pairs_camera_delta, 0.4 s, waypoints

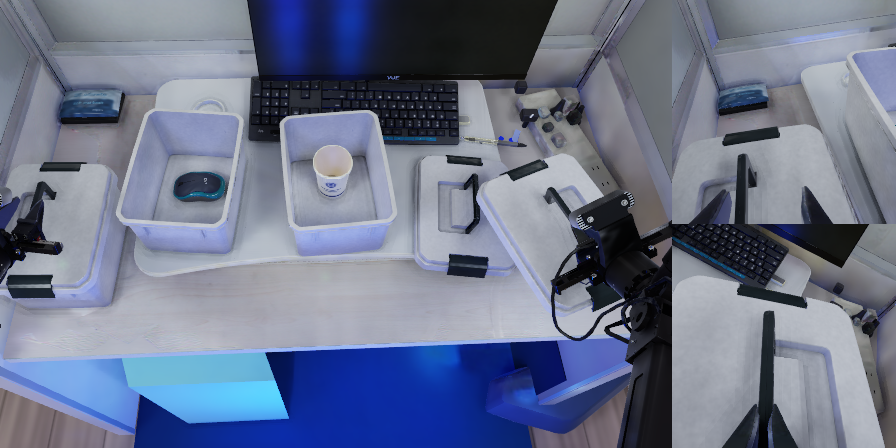R 352 5 757, -22 -53 82, 89 -46 -6, 7. L -461 -27 777, 7 -69 72, 99 11 0, 35. Camera 863, 3 -48 -88

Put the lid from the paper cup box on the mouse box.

R: position x=-129 y=-8 z=-15 rotation rx=-0.8 ry=-12.8 rz=-22.4 grip=-7 | L: position x=+114 y=-4 z=-36 rotation rx=-0.8 ry=+7.5 rz=+27.7 grip=+1
